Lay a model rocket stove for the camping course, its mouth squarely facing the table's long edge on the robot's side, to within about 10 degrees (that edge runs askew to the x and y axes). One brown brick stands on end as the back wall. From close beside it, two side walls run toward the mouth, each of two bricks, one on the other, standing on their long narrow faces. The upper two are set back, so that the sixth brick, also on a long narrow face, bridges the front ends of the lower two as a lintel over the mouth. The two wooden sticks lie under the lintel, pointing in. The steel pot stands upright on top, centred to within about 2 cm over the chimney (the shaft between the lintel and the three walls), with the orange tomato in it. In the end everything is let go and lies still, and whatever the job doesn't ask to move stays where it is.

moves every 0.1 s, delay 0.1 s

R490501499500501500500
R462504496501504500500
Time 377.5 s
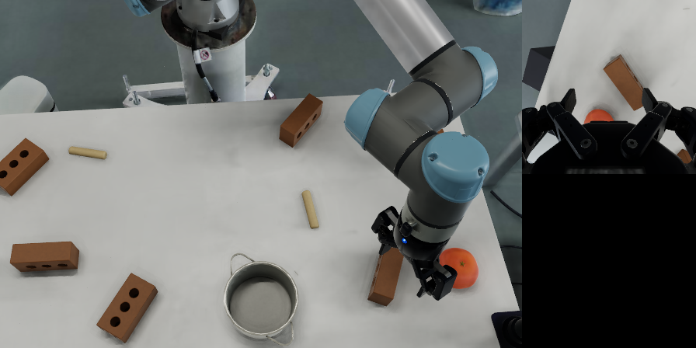C561 R564712316503599486554487417087

R420508494502509501500
R370511495502515501500
R385509497502513500500
R349514507503517500500
R385510509502513500500
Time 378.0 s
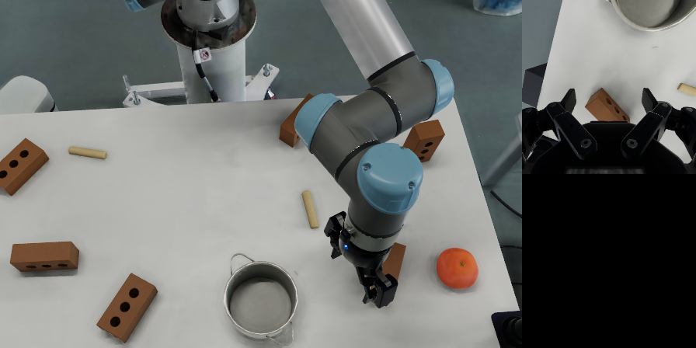C561 R537715315500599489545490411087

R348516524503518500500
R382512522502514500500
R345517543503519500500
R380513537502515500500
R348519563503520500500
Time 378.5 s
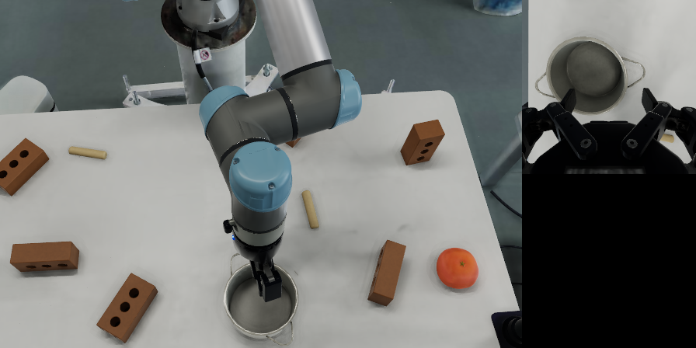C561 R495720323498600492529493405087

R384514553503516499500
R358520581503520499500
R393515565503515499500
R375520593503519499500
R408515574502515499500
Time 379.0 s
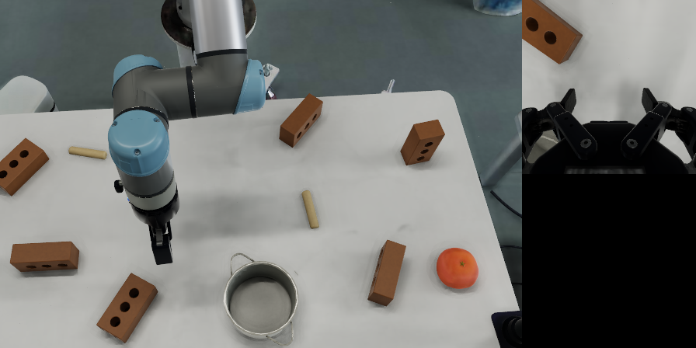C561 R457726343498600496512496401087

R397519598503519499500
R425515577502514499500
R420518595502517498500
R424519604502517498500
R442515584502514498500
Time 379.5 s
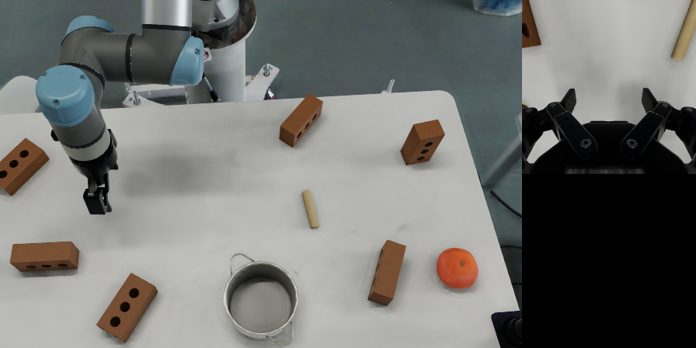C561 R430731370499600499494499400087

R450514582502513499500
R465510563501510499500
R477507544501507499500
R486504528500504500500
R492502515
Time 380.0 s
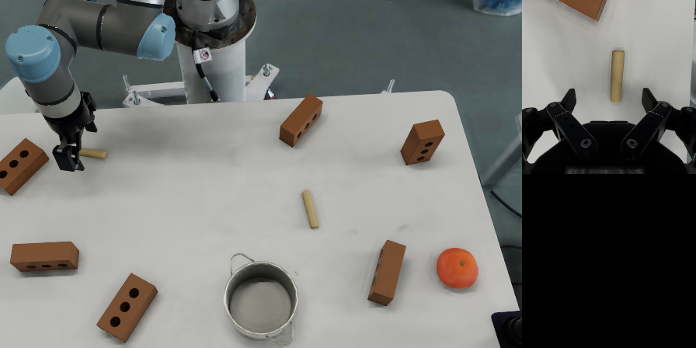C561 R418735390500600501483501401087

R496500507
R498499503
R499499501
hold
hold
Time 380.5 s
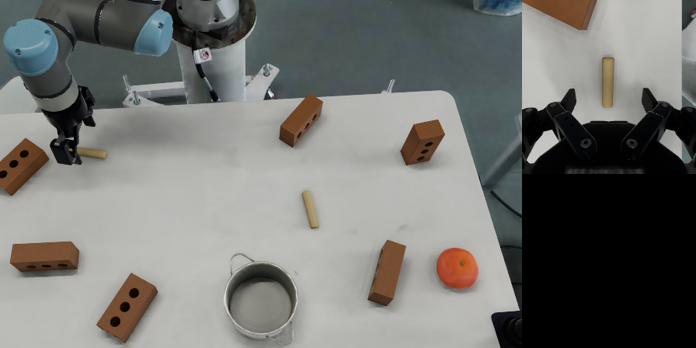C561 R417735392500600500482500402087

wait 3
R500502499500500499460
R500504499500500499460
R500505499500500499460
R500507499
R500507499500500500467
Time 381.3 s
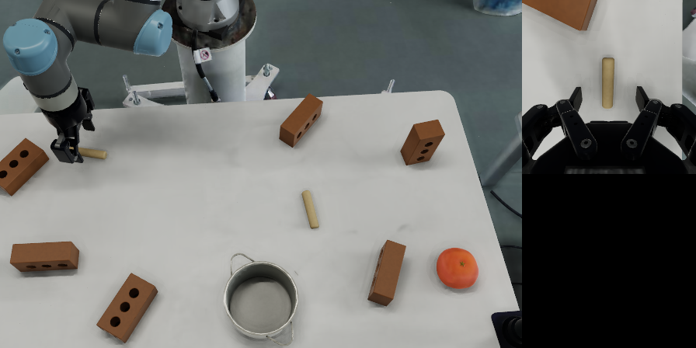C561 R417736392500600500482500402059

R500507500500500500481
R500506500500500500493
R500506501501500500493
R500506501
R500506501
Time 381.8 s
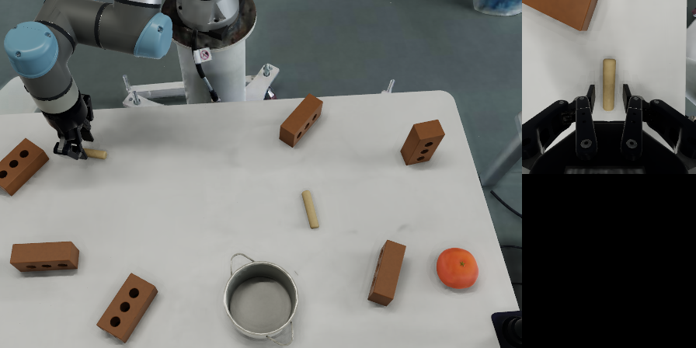C561 R417737392500600500482500402040

R500506500
R501506500
R501506500
R501506500
R501506500
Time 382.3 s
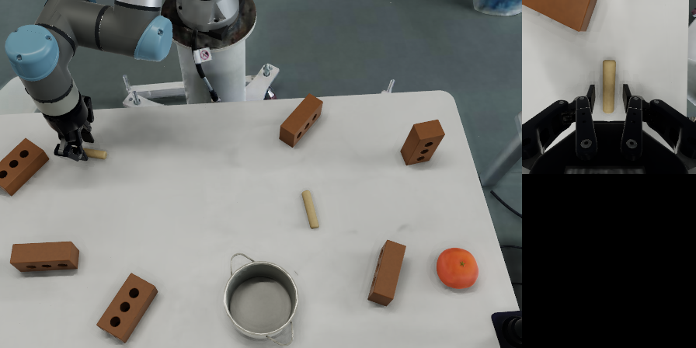C561 R417738392500600500482500402040

R501506500
R501505500
R501504500
R501503500
R501502500500500500460
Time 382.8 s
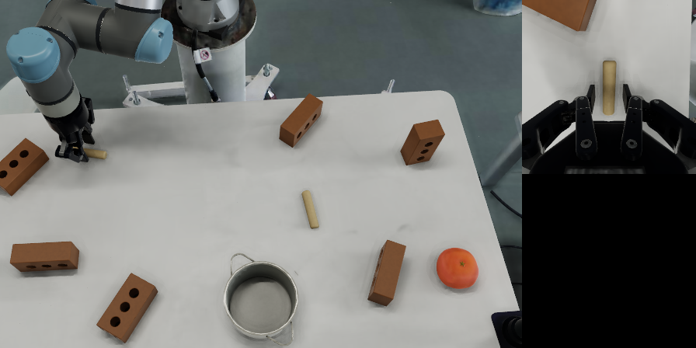C561 R417739392500600500482500402040

R500502500500500500460
R500501501500500500460
hold
R500500500500500500474
R500500500500500500484
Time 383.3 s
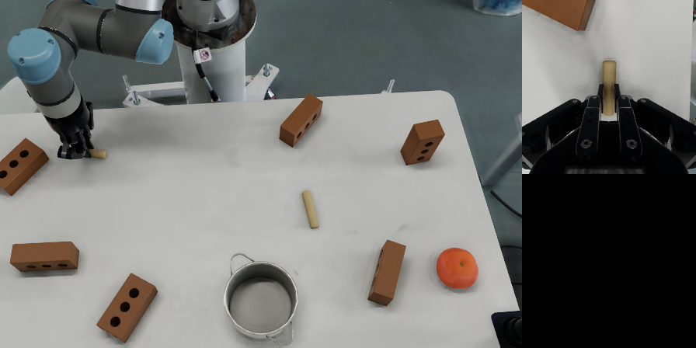C561 R417740392500600500482500402016

R500500500500500500484
R500494500500500500484
R500488500
R500485500
R500480499499492500490
R500479499499485500490
R500478499499478500490
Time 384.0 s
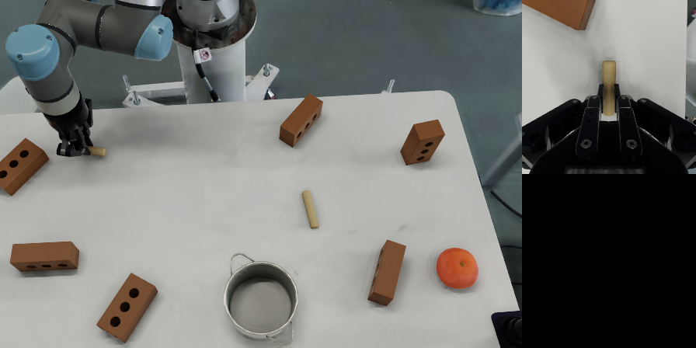C561 R417737392500600501485501401016

R500477499500473500490
R500477499500470500490
R500477499500469500490
R500482498500476500490
R499487498499483500490
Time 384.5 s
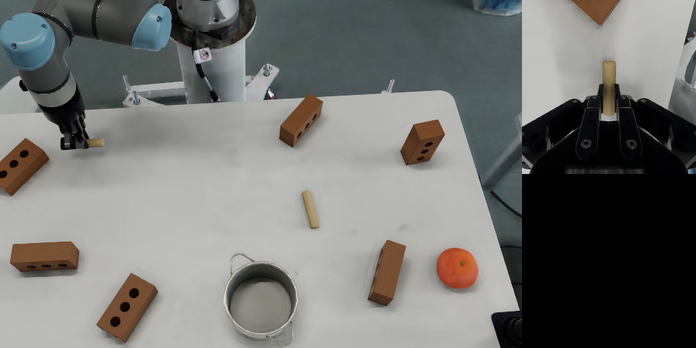C561 R417731392500600501514501401016

R499492498499491500490
R499495499499495500490
R499496499
R500497499
R500497499
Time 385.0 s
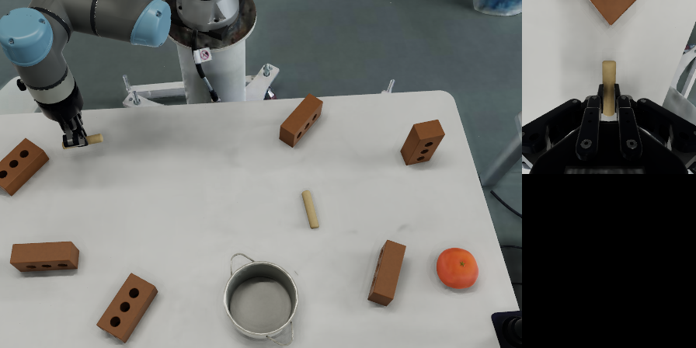C561 R417729392500600500522500403016

R500498499
hold
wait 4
R505501497500497500490
R519503489500488500490
R540505477500475500490
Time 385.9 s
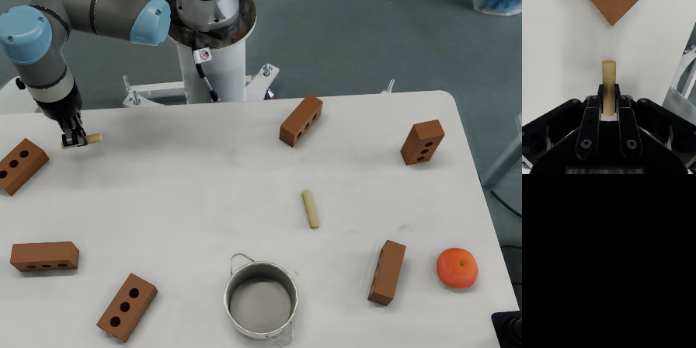C561 R418729391500600500523500403016

R567508465500459500490
R593511456500445500490
R616513453500433500490
R596511464500445500490
R607512468500440501490
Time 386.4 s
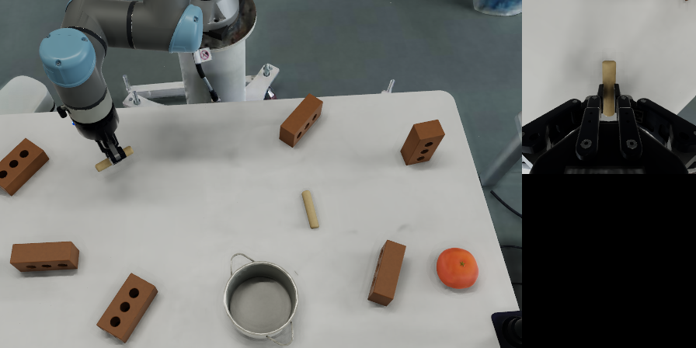C561 R441731379500600500567500426016

R614512474500438501490
R623513479500433501490
R623513486500434500490
R611512493500441500490
R586509498500454500490
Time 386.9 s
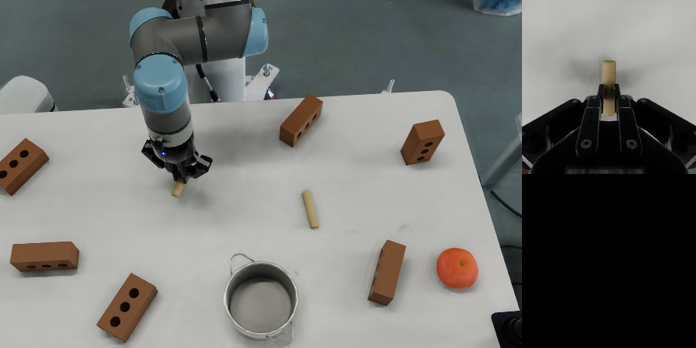C561 R475734372500600500598500481016

R558507500500469500490
R534504501500482500490
R518503501500490500490
R509502501500495500490
R505501500
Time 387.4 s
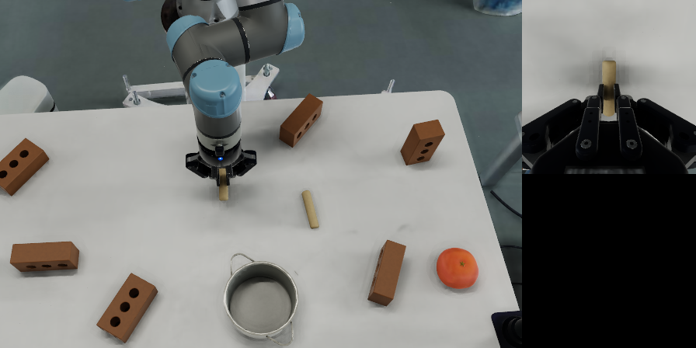C561 R489736372500600500600500506016

R503501500
hold
hold
hold
hold
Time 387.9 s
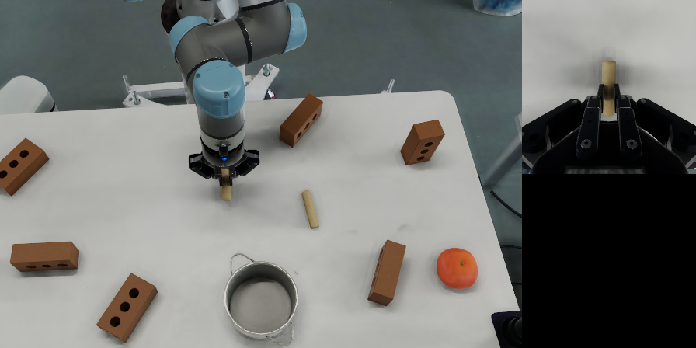C561 R490736372500600500600500508016

hold
R499504500
R499508500
R499512500
R499511501
R499510501
R499508501
R499507501
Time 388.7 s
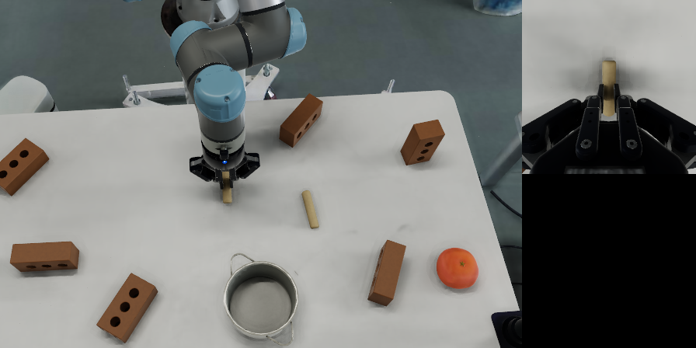C561 R490739372500600499600500508016

R499506501
R499504501
R499503501
R499501501501501500514
R498500502501501500510
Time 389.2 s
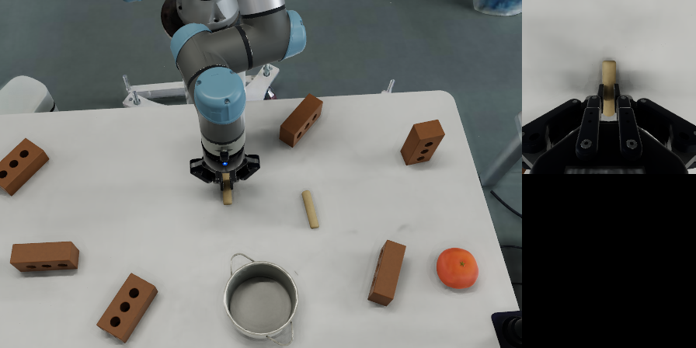C561 R491740371500600499600500508016

R498499502501501500510
R498497502501500500510
R499491501500500500518
R499485500500500500514
R499480500500500500515
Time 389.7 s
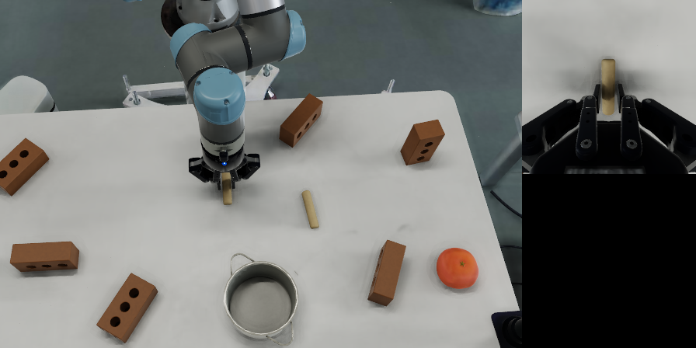C561 R490739372500600500600500507025

R499479500500500500515
R499483500
R499488500
R499492500
R499495500
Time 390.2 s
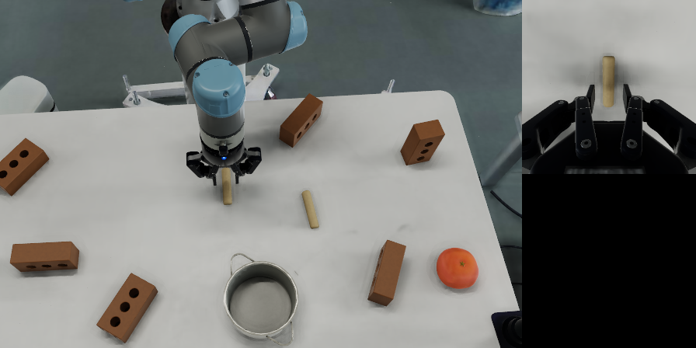C561 R490734372500600500600500508040

R499497500
hold
hold
hold
hold
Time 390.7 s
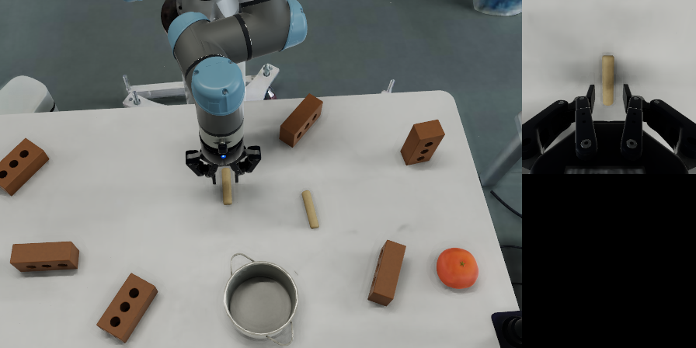C561 R490733372500600500600500507040

hold
R525500489500498500500
R581499468500493500500
R640501454500489500500
R630502460500490501500
R601502472500492501500
R590503482500493501500
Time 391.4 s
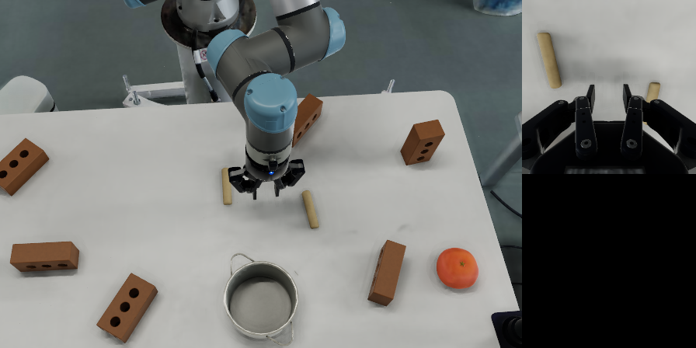C561 R517733361500600500599500515040

R560503490500495500500
R542503494500497500500
R525503497
R513502499
R507502500
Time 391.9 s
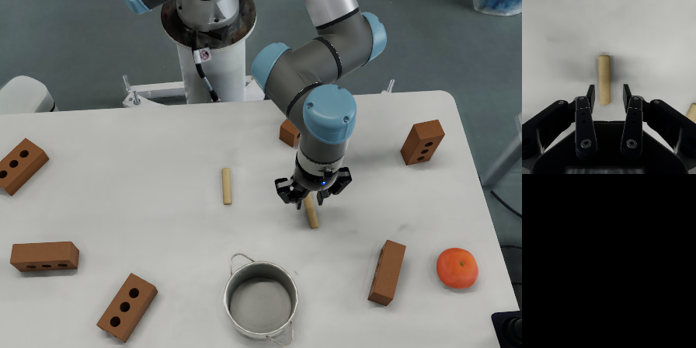C561 R531733359500600499598500519040

R503502500
R502502500
hold
hold
hold
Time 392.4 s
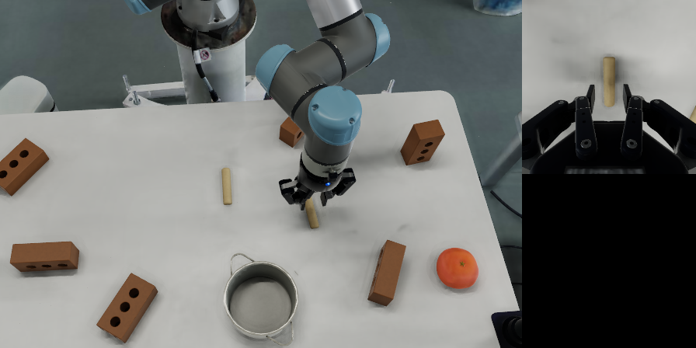C561 R533734359500600500598500519040

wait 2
R499502500
R499504500
R499506500
R499508500
R499508501
R499508501
R499507501
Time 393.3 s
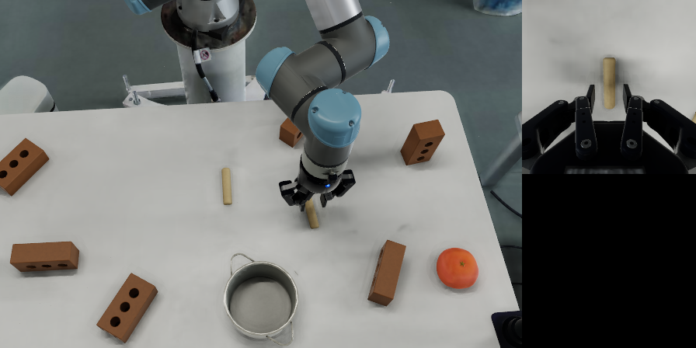C561 R533736359500600500598500519040

R499506500
R499506500
R499505500
R499505500
R499505500
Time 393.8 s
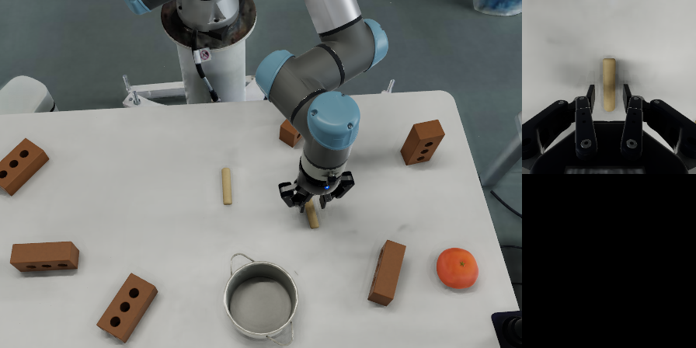C561 R532737359500600500598500519040

R499505500
R499505500
R499505500
R500505500
R499505500
